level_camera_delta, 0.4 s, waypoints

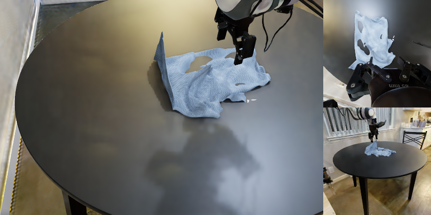R 171 652 907, -7 99 15, 38 17 -91, 88. Camera 806, 0 68 73, 100 0 0

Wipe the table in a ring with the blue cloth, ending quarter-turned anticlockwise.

done
